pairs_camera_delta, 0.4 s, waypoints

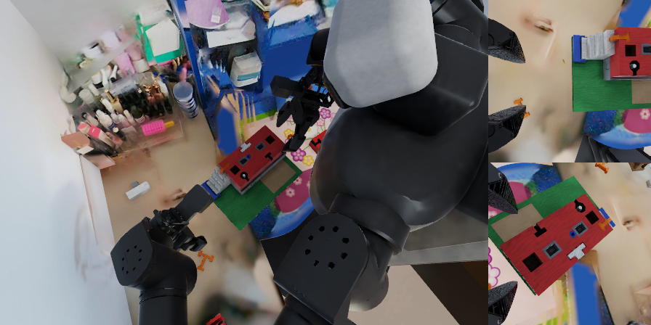R 108 -70 953, -41 53 74, -12 -84 53, 89. L -135 180 839, 19 16 97, 67 70 -24, 59. Camera 1000, 0 -34 -94

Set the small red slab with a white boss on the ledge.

R: position x=+112 y=-46 z=+44 rotation rx=-0.9 ry=+19.2 rz=+15.9 grip=+1 | L: position x=+0 y=+0 z=+0 grip=+1
